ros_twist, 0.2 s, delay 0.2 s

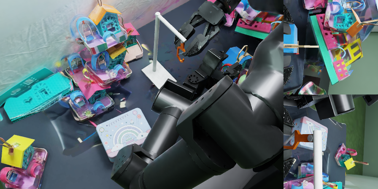R 309 -38 270, 6 86 -50, 99 -9 -4, 24. L 198 -184 170, -2 -95 -31, -100 1 3, 37. Camera -22 469 1084, 33 -33 -89, -70 -71 0

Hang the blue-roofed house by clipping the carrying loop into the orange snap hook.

right_twist: {linear: {x: 0.000, y: 0.000, z: 0.000}, angular: {x: 0.00, y: 0.00, z: 0.00}}
right_gripper: {position: 0.017}
left_twist: {linear: {x: 0.000, y: 0.000, z: 0.000}, angular: {x: 0.00, y: 0.00, z: 0.00}}
left_gripper: {position: 0.036}
